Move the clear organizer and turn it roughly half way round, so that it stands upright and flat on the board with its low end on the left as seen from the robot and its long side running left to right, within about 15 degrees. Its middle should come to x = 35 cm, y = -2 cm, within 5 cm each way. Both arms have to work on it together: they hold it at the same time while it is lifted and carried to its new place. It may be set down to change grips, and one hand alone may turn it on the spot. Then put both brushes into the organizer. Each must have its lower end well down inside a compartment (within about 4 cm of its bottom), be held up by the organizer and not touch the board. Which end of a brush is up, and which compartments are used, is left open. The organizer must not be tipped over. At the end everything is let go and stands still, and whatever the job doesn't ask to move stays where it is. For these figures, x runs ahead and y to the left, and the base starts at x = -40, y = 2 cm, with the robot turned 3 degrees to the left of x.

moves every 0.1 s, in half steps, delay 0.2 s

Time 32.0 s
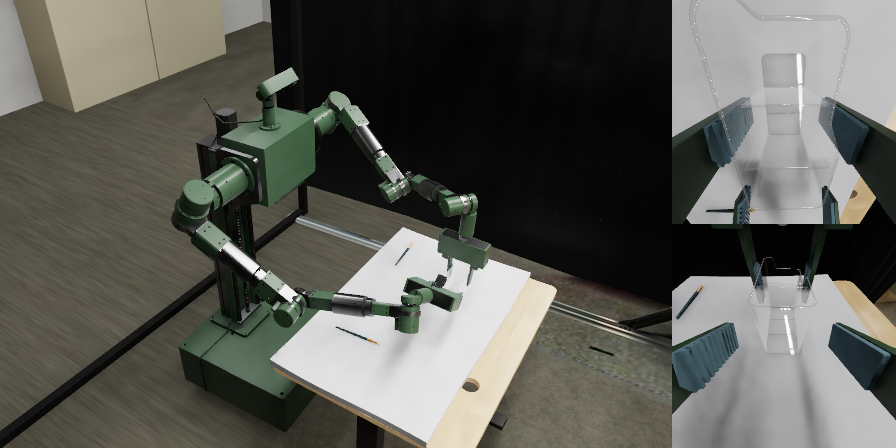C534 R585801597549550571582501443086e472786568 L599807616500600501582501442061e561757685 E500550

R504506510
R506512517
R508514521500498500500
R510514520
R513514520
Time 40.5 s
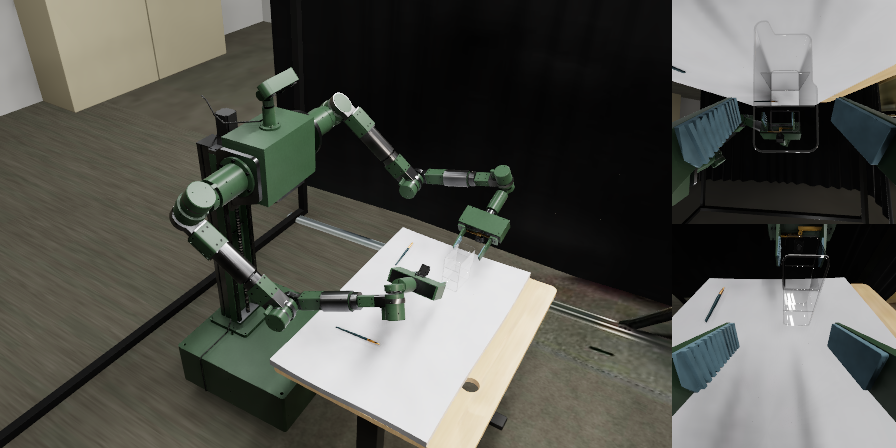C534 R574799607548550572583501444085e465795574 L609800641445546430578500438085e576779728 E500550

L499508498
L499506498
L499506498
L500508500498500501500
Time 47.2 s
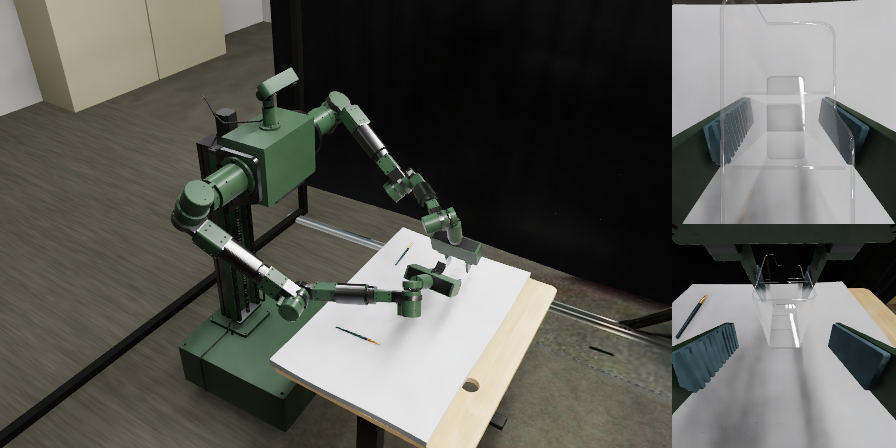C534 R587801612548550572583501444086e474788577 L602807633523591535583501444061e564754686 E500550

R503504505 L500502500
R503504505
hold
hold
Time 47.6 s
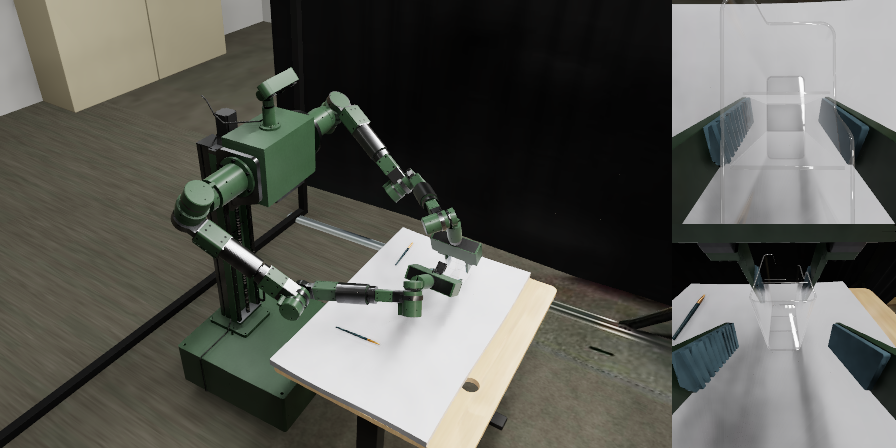C534 R588802613548550572583501444086e474787578 L602807633523591535583501444061e564755686 E500550

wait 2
R506502506 L500500500
R509506511 L501502502
R509508515 L500502500500500500519
R509510515 L500500500500500500519
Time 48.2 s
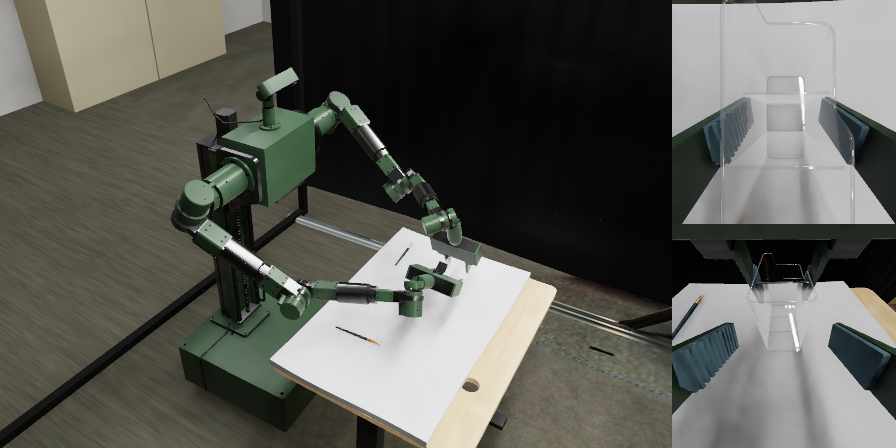C534 R589802614548550572583501444086e474787578 L602807633523591535583501444061e564755686 E500550

R509508515 L500500500488500507509
R511508514 L499500498476500515500
R511508514 L501500502474500518500
R509508515 L501500502474500518500
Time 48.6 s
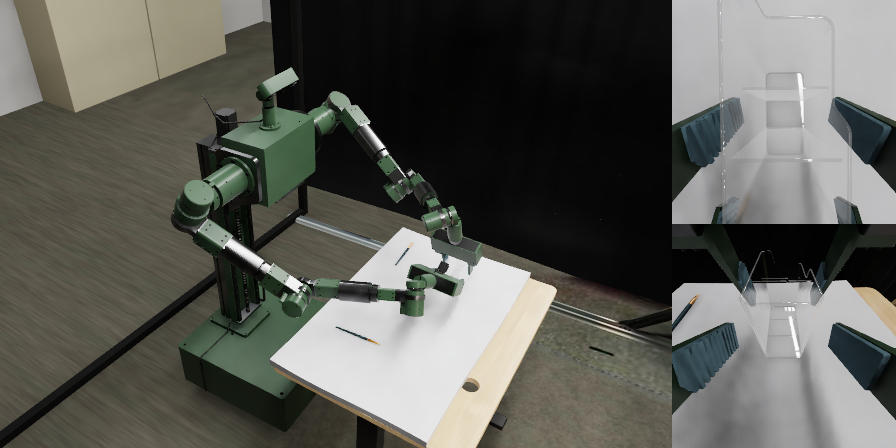C534 R591805617548550572583501444086e476786580 L601807632520593530582500443080e565757689 E500550

R509508515 L500500500474500518500
R509510515 L498502501474500518500
R509508515 L498502501474498518500
R509508515 L501502502474498518500
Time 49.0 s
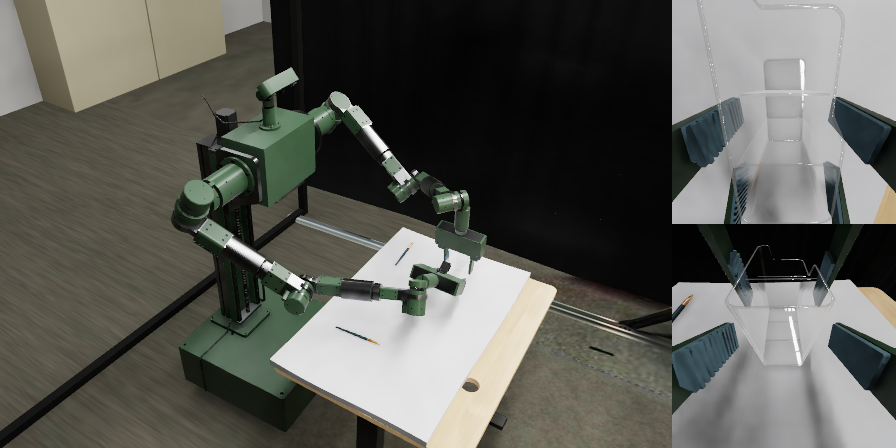C534 R593807620548550572583501444086e477785582 L601807632507599511582500443080e570763698 E500550

R511508514 L500500500474500518500
R511508514 L500500500474500518500
R505504509499500498463 L501500502486500511468
R500500504499500498463 L499500503498500504468
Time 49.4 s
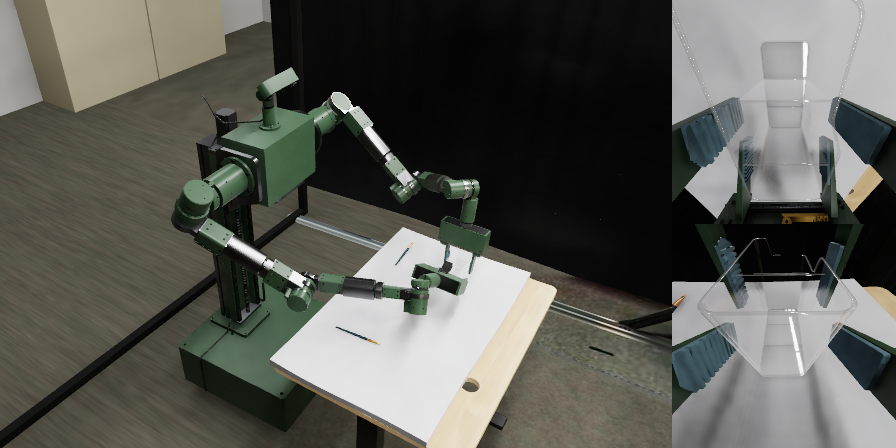C534 R595809623548550572583501444086e478784583 L601807632493599491582500443080e572768705 E500550

R500500500500500500478 L498500501500500500483
R500500500500500500488 L500500500498500501487
R500498500500500500488 L500500500498500501487
R500500500500500500488 L500500500500500500487
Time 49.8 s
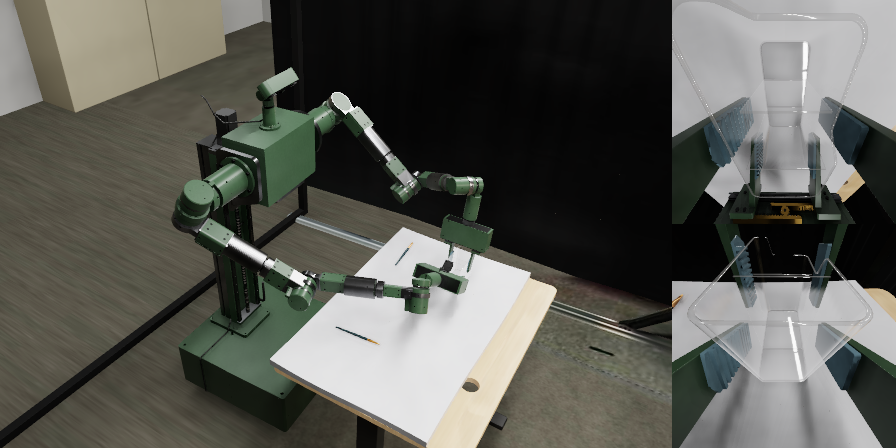C534 R596809624548550572583500444061e478784584 L602807633490599487583501444061e573770708 E500550

R496490498 L495490499
R492478495 L491478496
R485478495 L486478492
R481482493 L482480490
R479486489 L479484489
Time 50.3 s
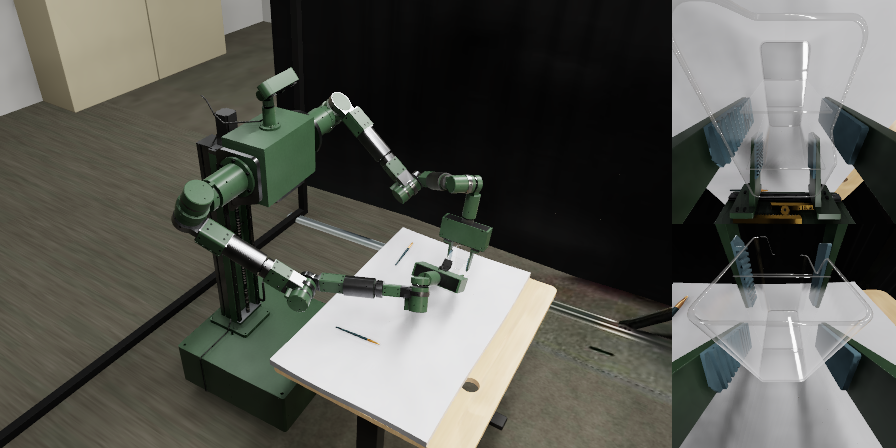C534 R594807624548550572583500444061e478784584 L600805632490599486583501444061e572770708 E500550

R478488490 L478486490
R478490490 L477490489
R477492489 L477490489e502496499
R475492490e482516483 L477492489e503494501
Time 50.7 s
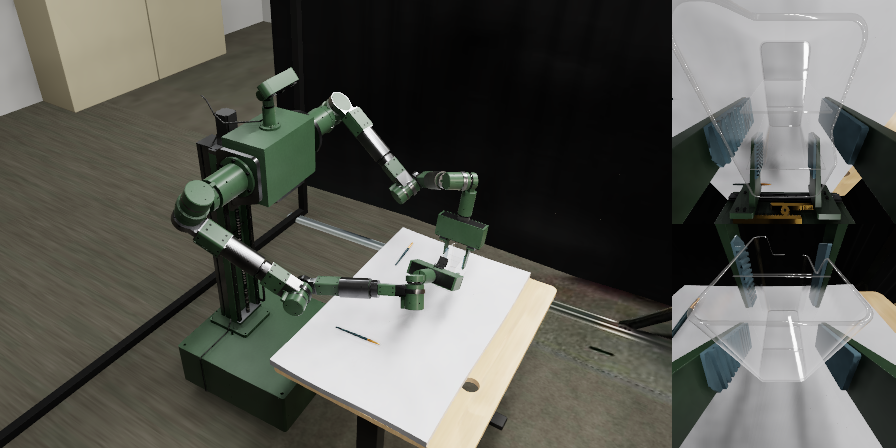C534 R590803622548550572583501444061e475788582 L596802630490599487583501444061e571769706 E500550

R477494489e481516481 L476492491
R477494489 L475492490
R476496487 L476494487
R474496488 L476496487
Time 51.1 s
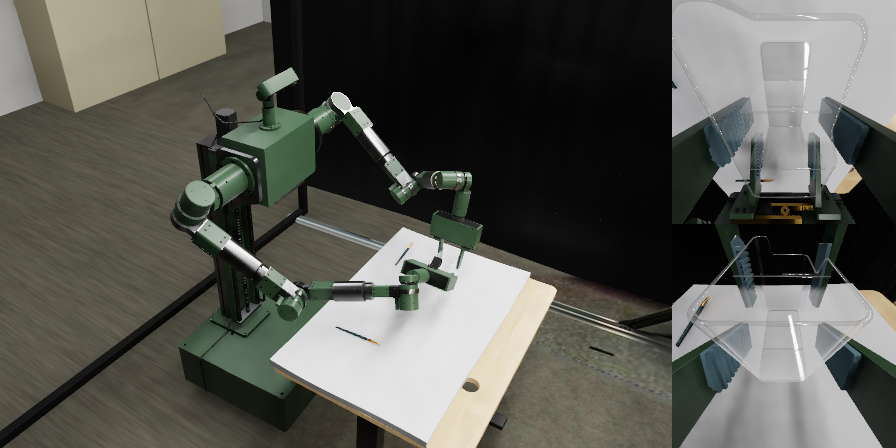C534 R586802620548550572583501444061e472791580 L592801628490599487583501444061e571769705 E500550

R475496490 L474496488
R475498490 L474496488e502496499
R474498488 L477496489e504494500
R476498487 L478496490
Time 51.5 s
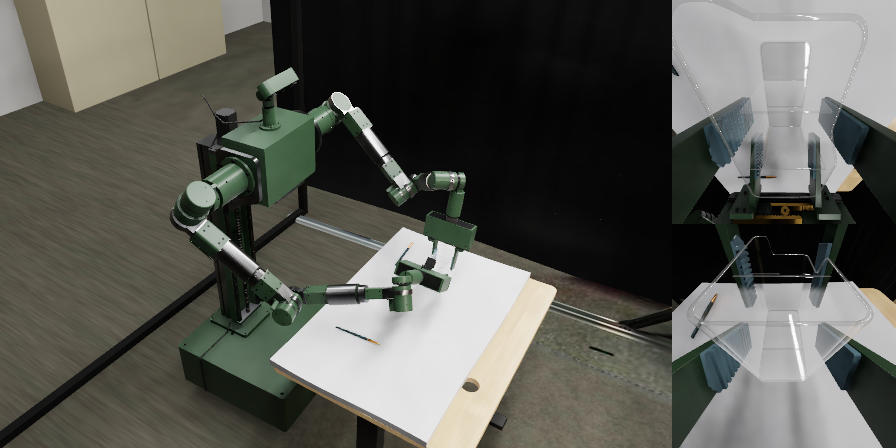C534 R580801617548550572583501444061e468794578 L586800626490599487583501444061e569770702 E500550

R477498489 L475496490
R475498490 L474498488
R475500490 L476498487
R475500490 L476498487
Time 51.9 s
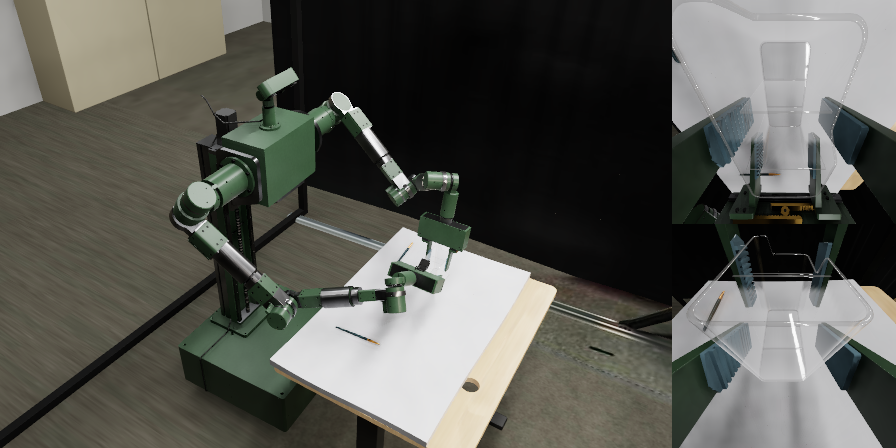C534 R575801615548550572583501444061e464797577 L581799624490599487583501444061e569770701 E500550

R474500488 L474498488e498498497
R474500488 L475498490e501496497
R475500490 L477500489
R477502489 L477500489
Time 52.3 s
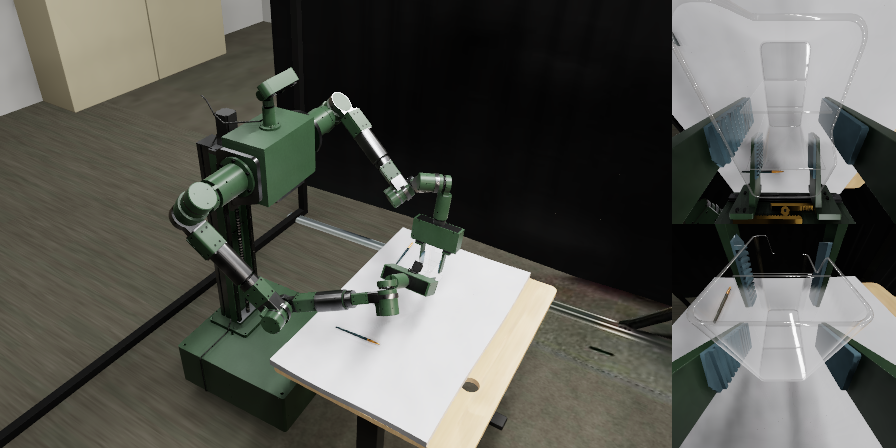C534 R569801613548551572583501444061e460800576 L575799621490599487583501444061e567770700 E500550

R474502488 L474500488
R474502488 L474500488
R475502490 L476500487
R475502490 L477502489
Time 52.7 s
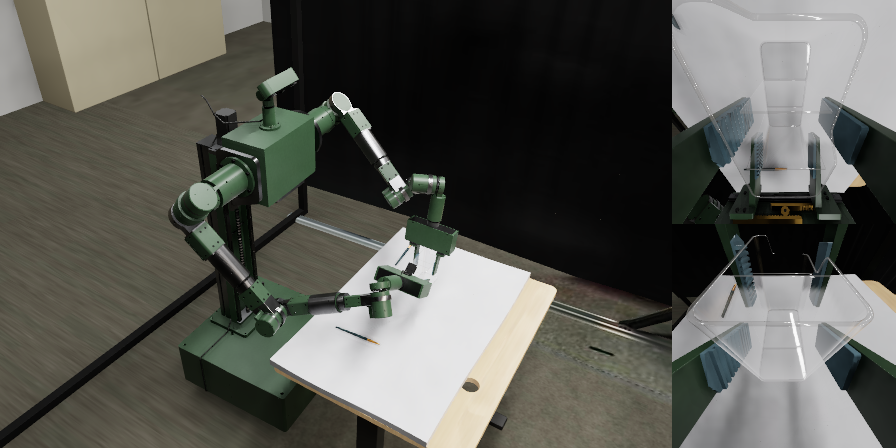C534 R564801610548550572583501444061e457802575 L570799619490599487582501443061e565770698 E500550

R475502490 L474502488
R475504490 L474502488
R474504488 L475502490
R474504488 L477504489
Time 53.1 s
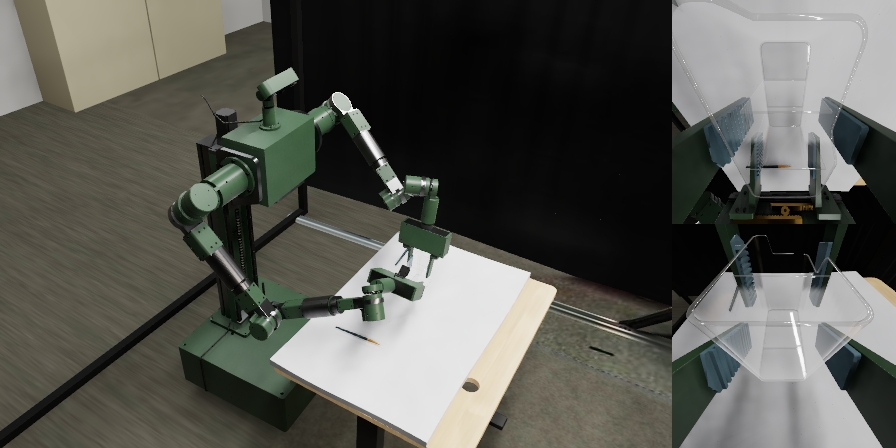C534 R559801608549550571583501444061e453805574 L565800616490599487582501443061e563771696 E500550

R475506490 L476504487
R477506489 L476504487
R477506489 L477504489
R484504493 L486502492
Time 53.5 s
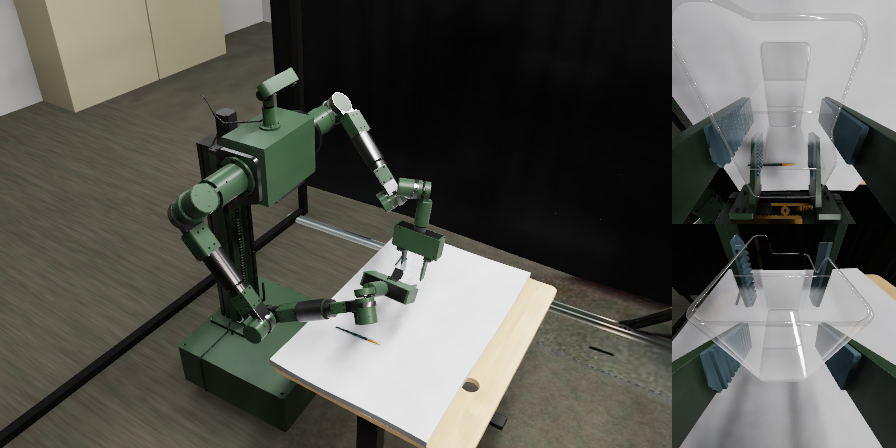C534 R554802606549550571582501443061e449807573 L560801614490599487582500443061e560772694 E500550

R488504496 L487504494
R484504493 L484504493
R484504493 L484504493
R485506495 L486504492
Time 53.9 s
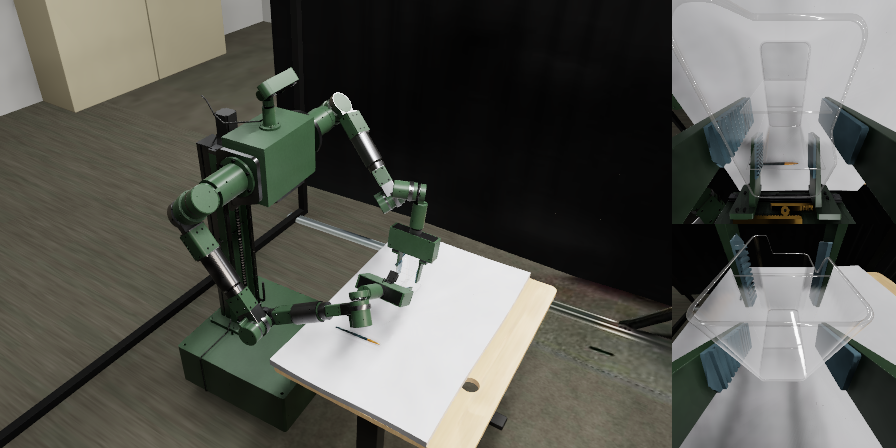C534 R550803604549550571582501443061e446808572 L556802613491599487582500443061e558773692 E500550

R487506494 L489506493
R488506496 L490506495
R488504496 L490504495
R491504496 L491504496
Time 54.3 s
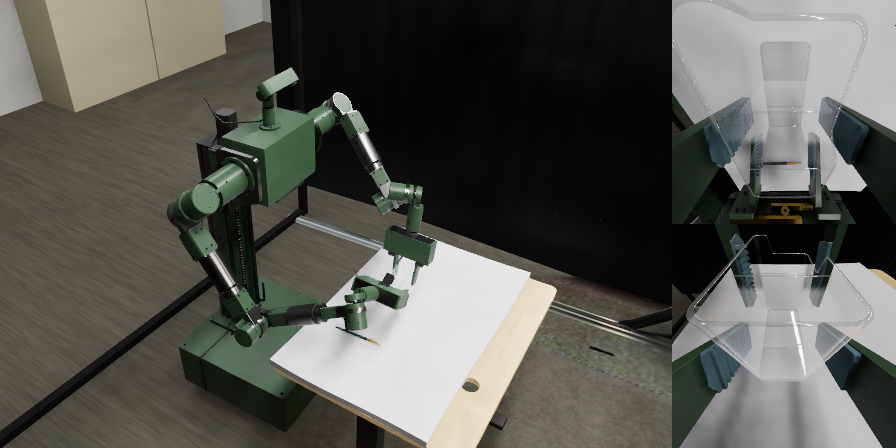C534 R547804603549550571582501443061e443810572 L553803611490599487582500443061e557774691 E500550

R493506497 L492504495
R493506497 L492504495
R492504498 L493504497
R492504498 L495504496
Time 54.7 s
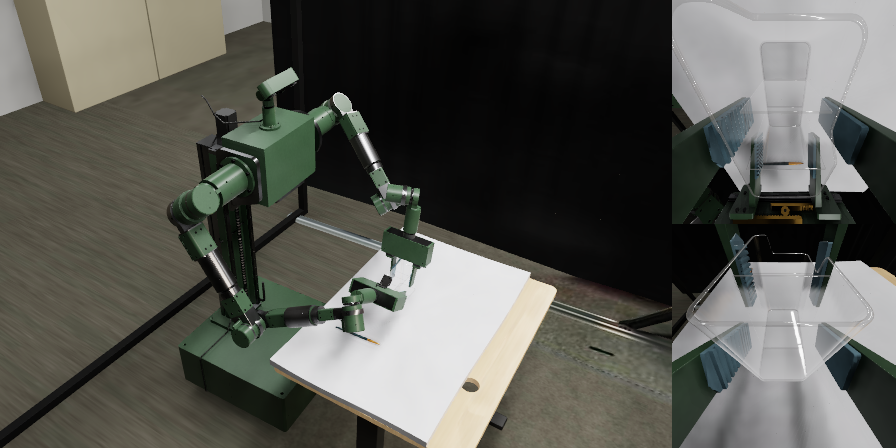C534 R546806602548550571583501444061e441810571 L552804610491599487582501443061e556775691 E500550

R493504497 L495504496
R496502498 L496502498
R497504499 L497502499
R497506499 L499506498e489508497
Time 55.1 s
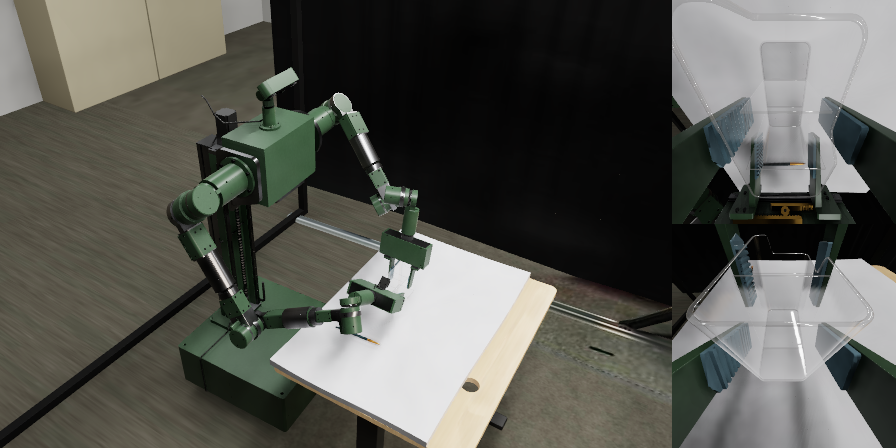C534 R544807601549550571582501443061e440811571 L550805610490599487582501443061e555775691 E500550

R497508499 L498506497e486508497
R497506499 L496506498
R495506499 L497506499
R496506500 L496506498
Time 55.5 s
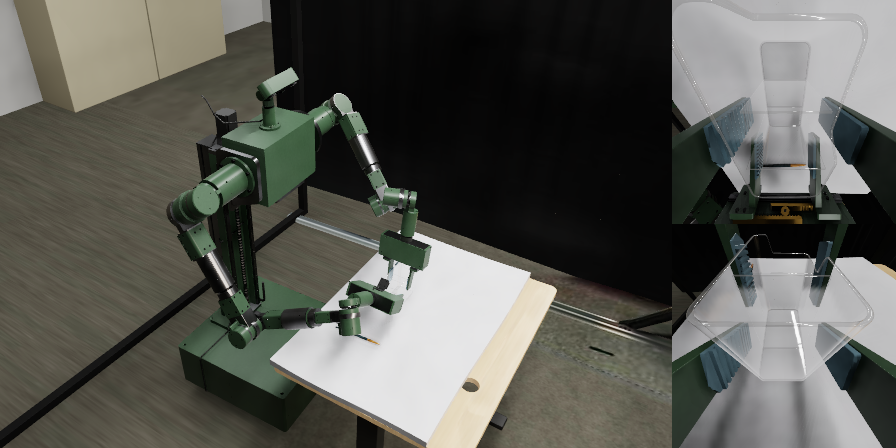C534 R544808601548551571583501444061e439811571 L550806610491599487582500443061e553776690 E500550

R497506499 L498506497
hold
hold
hold
